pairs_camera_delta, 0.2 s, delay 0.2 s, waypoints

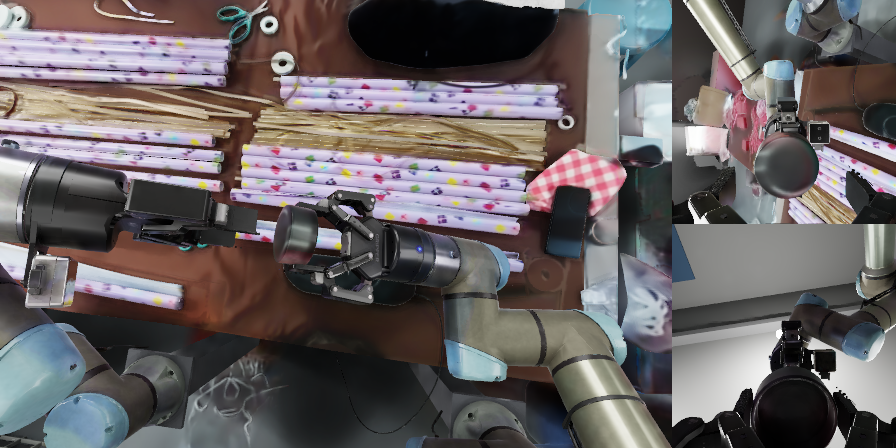R -44 15 393, -89 -17 -41, -5 96 -28, 67. L -98 8 361, 88 16 45, -48 20 86, 88. Camera 838, -5 -15 -99

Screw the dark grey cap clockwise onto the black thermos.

R: position x=-3 y=+3 z=-9 rotation rx=+1.5 ry=-2.0 rz=+0.6 grip=-40 | L: position x=-1 y=+0 z=+0 rotation rx=-0.4 ry=-0.1 rz=+0.2
